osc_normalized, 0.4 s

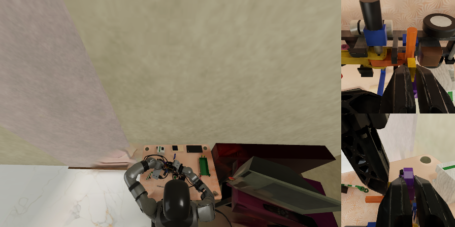R 306 66 120, 37 92 -13, 93 -37 3, 8. L 291 100 99, 27 -14 -95, 38 92 -2, 6. Camera -55 50 1145, 64 0 -77, 2 -100 2

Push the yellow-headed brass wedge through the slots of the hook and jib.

[-0.012, 0.010, -0.003, 0.001, 0.001, 0.006, 1.00, 0.030, -0.008, 0.012, 0.008, 0.023, 0.013, 1.00]
